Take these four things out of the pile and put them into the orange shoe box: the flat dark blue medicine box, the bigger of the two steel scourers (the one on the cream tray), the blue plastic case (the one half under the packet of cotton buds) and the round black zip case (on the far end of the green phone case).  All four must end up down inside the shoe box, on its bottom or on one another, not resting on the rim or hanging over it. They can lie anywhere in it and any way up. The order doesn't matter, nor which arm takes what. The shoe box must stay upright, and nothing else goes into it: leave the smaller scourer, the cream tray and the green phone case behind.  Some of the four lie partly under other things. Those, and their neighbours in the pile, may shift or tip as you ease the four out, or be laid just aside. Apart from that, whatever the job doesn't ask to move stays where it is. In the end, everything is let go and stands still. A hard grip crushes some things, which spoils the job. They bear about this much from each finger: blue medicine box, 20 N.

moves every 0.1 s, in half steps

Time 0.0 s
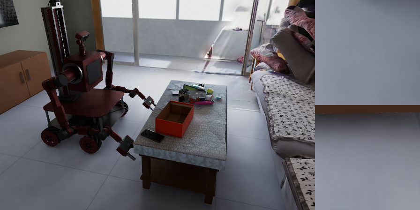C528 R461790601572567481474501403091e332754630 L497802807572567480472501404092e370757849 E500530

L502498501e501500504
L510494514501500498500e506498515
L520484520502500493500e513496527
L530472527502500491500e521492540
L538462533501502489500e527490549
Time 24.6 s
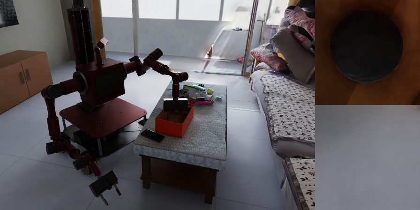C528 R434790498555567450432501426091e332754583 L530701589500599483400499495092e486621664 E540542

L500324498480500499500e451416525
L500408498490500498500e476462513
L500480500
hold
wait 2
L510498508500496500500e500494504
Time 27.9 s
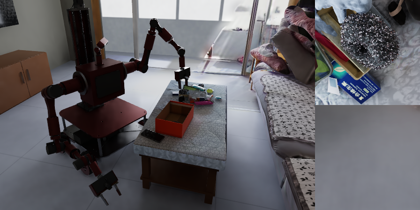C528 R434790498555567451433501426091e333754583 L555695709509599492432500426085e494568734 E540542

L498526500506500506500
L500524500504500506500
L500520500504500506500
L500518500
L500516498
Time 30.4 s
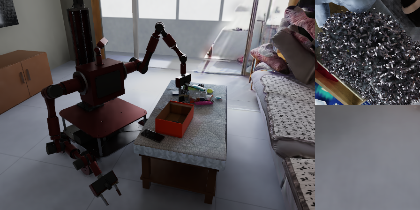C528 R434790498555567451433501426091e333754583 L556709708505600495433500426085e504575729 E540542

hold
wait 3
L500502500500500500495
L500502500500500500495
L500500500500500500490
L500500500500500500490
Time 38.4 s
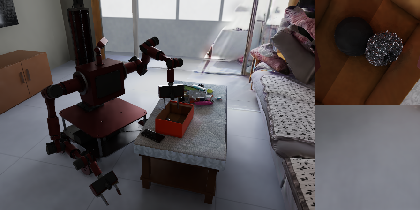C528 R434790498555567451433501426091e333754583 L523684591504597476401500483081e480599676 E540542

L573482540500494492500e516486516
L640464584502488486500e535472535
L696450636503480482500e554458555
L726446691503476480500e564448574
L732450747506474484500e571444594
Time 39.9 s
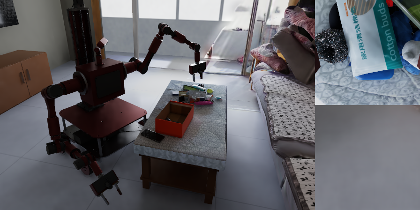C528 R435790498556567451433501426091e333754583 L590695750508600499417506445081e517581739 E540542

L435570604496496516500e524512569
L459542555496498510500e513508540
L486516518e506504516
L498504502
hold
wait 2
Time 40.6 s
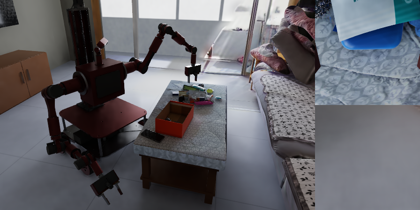C528 R436790498556567451433501425091e334754582 L582703761501600497417499444081e520582749 E540542

L500512498496498498511
L500522496492498494511
L498524494492498494500
L500522494494498496500
L500522496494498496500e499504546
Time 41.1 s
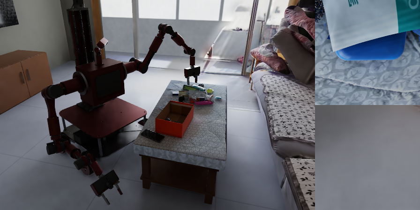C528 R436790498556567451433501425091e333754582 L582708760506599492418500442091e520582755 E540542

L500512498e497502542
L500510498
L502514498
L500516498
L500514498
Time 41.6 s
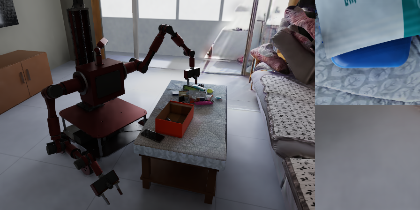C528 R436790498556567451433501425091e333754582 L582711760506599490419500442091e521583760 E540542

L502512500
L502512500e502506520
L500510498e503506522
L500508498
L500508500
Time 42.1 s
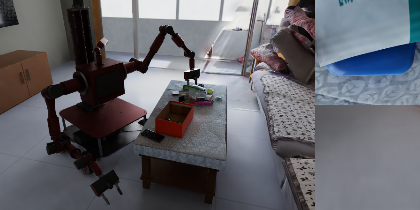C528 R436790498556567451433501425091e333754582 L583714759506599490419499442091e522585763 E540542

L500508500
L500508500
L502506500
L500506498
L500506498e500504516
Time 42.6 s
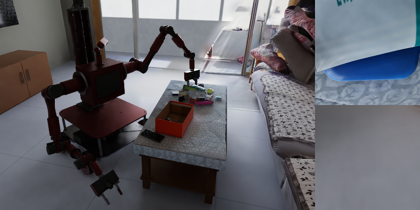C528 R436790498556567451433501425091e333754582 L583716759506599490419500442091e523586763 E540542

L502506500e500504518
L500506500
L500506500
L500506500
L500506498
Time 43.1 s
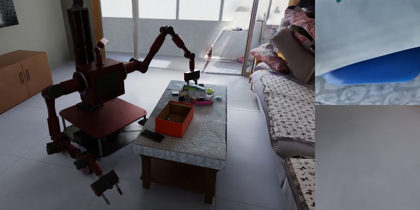C528 R436790498556567451433501425091e333754582 L583717759506599490418500442091e523586765 E540542

L500506498
L502506500
L500504500
hold
hold
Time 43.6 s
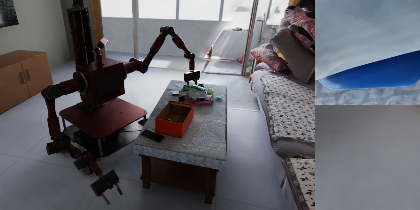C528 R436790498556567451433501425091e333754582 L583718759506599490418500442091e524587766 E540542

hold
L500502500500500500493
L500500498500500500493
L500500500500500500487
L500502500500500500487
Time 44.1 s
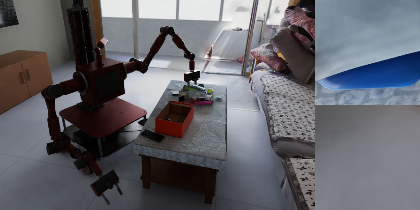C528 R436790498556567451433501425091e333754582 L583718759506599490418500442077e524587766 E540542

L500502500500500500487
L500500500500500500487
L500500500500500500487
L500500500500500500493
L500500500500500500493
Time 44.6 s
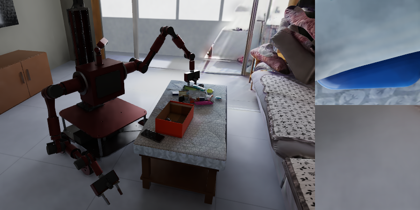C528 R436790498556567451433501425091e333754582 L583718759506599490418500442076e524587766 E540542

L494500510500500500493
L488498518
L485496522
L486496518
L488496518
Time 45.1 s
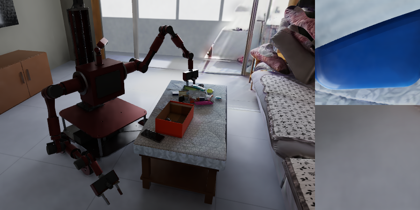C528 R436790498556567451433501425091e333754582 L580717763506599490419499442076e522586769 E540542

L487496522e485494530
L485496522e483494534
L488496516
L490490514
L488484516
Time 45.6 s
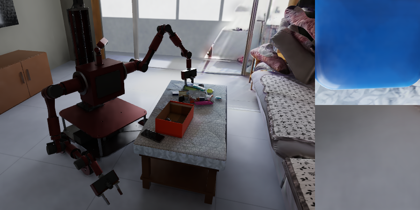C528 R436790498556567451433501425091e333754582 L576716768506599490419499442076e518584774 E540542

L488484516
L492480512
L494476508e478488517
L494474506e476490519
L496478506
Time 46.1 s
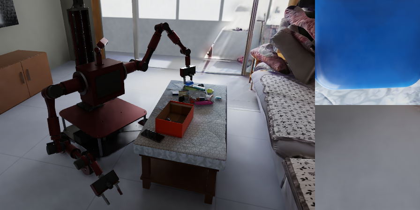C528 R436790498556567451433501425091e333754582 L574710771506599490418499442076e513581777 E540542

L498478504
L500476502
L500474500502500502490
L500472500
L500472502504500502490
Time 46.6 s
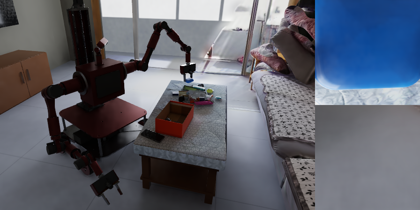C528 R436790498556567451433501425091e333754582 L574703771505599491418499442076e510578775 E540542

L500476502
L500480492504500502490e490498508
L504480484e494498504
L506480482504502502490
L504482482504500504490
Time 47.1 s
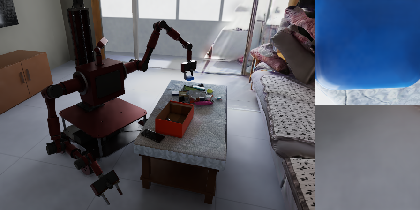C528 R436790498556567451433501425091e333754582 L574697769503600495418499442076e509577772 E540542

L504482482504500504490e500498488
L504482482e500498490
L504482482504500502490
L504484484
L502494492e500502500
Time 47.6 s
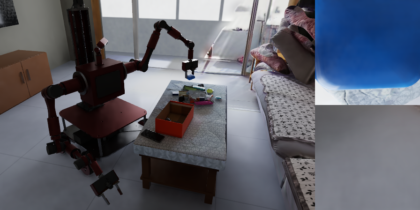C528 R436790498556567451433501425091e333754582 L575693764501600498419500442076e509576767 E540542

Le500504508
hold
hold
hold
L510488490502498498490e498498486
L533456455502496490490e489488452
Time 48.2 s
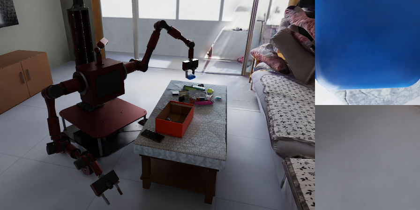C528 R436790498556567451433501425091e333754582 L577690762503600498419501441076e508575763 E540542

L560416403502494480490e476478409
L570390338499496474490e465476369
L561386267495502472490e456486333
L529404205493508474490e446504311
L478444154490518482490e438528301
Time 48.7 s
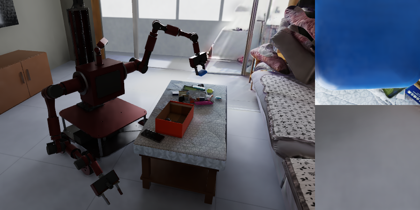C528 R436790498556567451433501425091e333754582 L590663703525596493421516441076e497572727 E540542

L469484289494514492490e461524381
L433518289494516498490e460536391
L366550188488526506490e437564348
L403542302494518506490e459546403
L382564331496518510490e460550417
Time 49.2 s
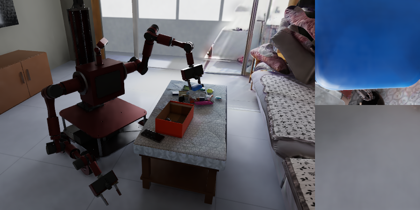C528 R434790498555567451433501426091e333754583 L567670640522596481412511454076e485583693 E540542

L327590291495522518490e445566402
L319598321497522520490e448568411
L388564407500514512490e467542451
L457524467500506506490e488518482
L494504494
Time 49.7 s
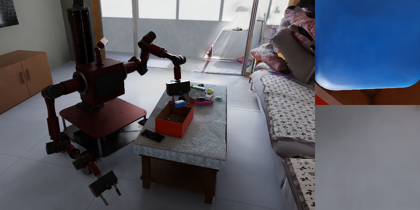C528 R433791497555567450432501426091e332754583 L538685610508597477406500466076e476595678 E540542

hold
hold
hold
L502536500504498502490e503522482
L504614498514498504490e512570448
L500670502520500507490e518608427
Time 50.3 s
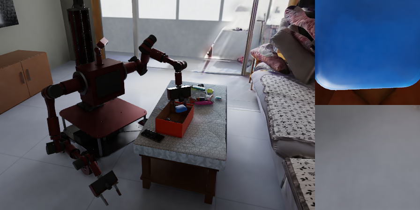C528 R434791498555567450432501426091e333754583 L539700610506598483407500465076e478601673 E540542

L494638506516502506490e512590446
L494566504508500502490e503542476
L498516500
hold
hold
hold
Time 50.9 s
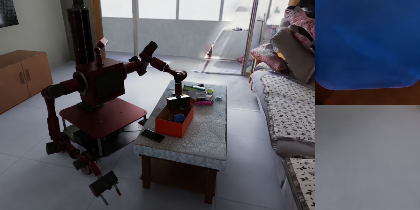C528 R434791498555567450432501426091e333754583 L538713611504599489406500465076e479612667 E540542

L500500500500500500514
L500500500500500500514
hold
hold
hold
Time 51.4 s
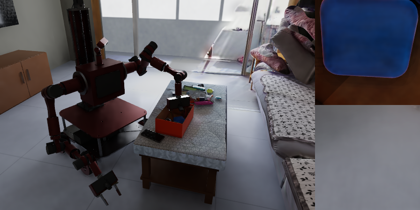C528 R434791498555567450432501426091e333754583 L538713611504599489406500465089e478611667 E540542

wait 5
L502468502498500500500e484492500
L506390502490500496500e446476500
L502328498480500493500e416466502
L498352494480500493500e430474504
L496434496492500496500e470490501
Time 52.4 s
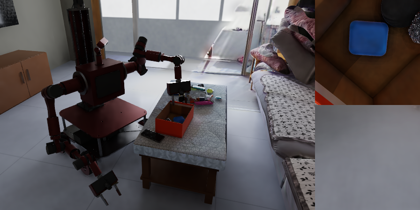C528 R434791498555567450432501426091e333754583 L539684610508597477406500465089e466606667 E540542

L498488498
hold
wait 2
L510498510500496500500e500496504
L537492537500486496500e506486510
L570484572498474492500e511472520
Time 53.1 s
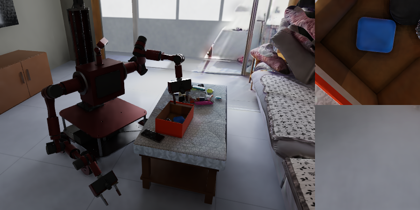C528 R434791498555567450432501426091e332754583 L544683616512597478409501459089e466604669 E540542

L597476611498460490500e519458531
L606476647498452490500e525448541
L603480679498446490500e528442551
L588488703500440492500e530438561
L561502720500440496500e530434571
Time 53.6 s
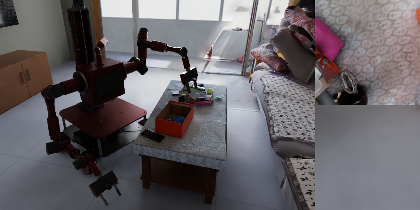C528 R434791497555567450432501426091e332754583 L569679662529595488441507420089e472589682 E540542

L527522721498442502500e530434579
L490538710498444506500e526438583
L460548691498450508500e521440589
L433558660498456510500e517446590
L416562629496462512500e515454588
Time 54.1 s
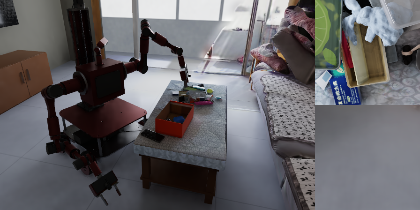C528 R434791497555567450432501426091e332754583 L561691713525597500484504401089e479574704 E540542

L409558595494472512500e512462580
L412550565494478512500e510470572
L423542540496482510500e508478558
L443528522496488508500e505486542
L466516509496494504500e503492526
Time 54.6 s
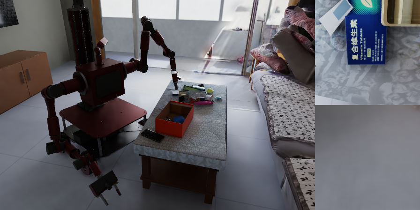C528 R434791498555567450432501426091e333754583 L541702726516599500501500400089e481567719 E540542

L488506502e502498510
hold
hold
hold
hold
L498514502500502506479
